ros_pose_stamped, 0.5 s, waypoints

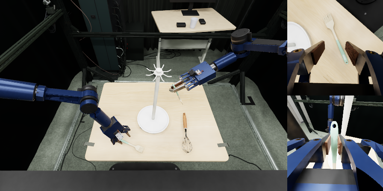R 466 -147 321, -28 87 -41, 95 31 0, 14. L 318 109 72, 1 -29 -96, -62 75 -24, 50. Base. Camera 24 1 803, 64 0 -77, 0 -100 -1
right_pose: {position: {x: 0.4657, y: -0.1472, z: 0.3209}, orientation: {x: -0.492, y: -0.680, z: -0.321, w: 0.439}}
right_gripper: {position: 0.0143}
left_pose: {position: {x: 0.3182, y: 0.1092, z: 0.0723}, orientation: {x: 0.323, y: -0.935, z: 0.143, w: 0.042}}
left_gripper: {position: 0.0497}
base: {forward: 0.0000, left: 0.0000, turn_left: 0.000}

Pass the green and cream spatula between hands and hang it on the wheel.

right_pose: {position: {x: 0.4845, y: -0.1584, z: 0.3613}, orientation: {x: -0.492, y: -0.681, z: -0.320, w: 0.438}}
right_gripper: {position: 0.0000}
left_pose: {position: {x: 0.3219, y: 0.1097, z: 0.0618}, orientation: {x: 0.423, y: -0.903, z: 0.076, w: 0.022}}
left_gripper: {position: 0.0503}
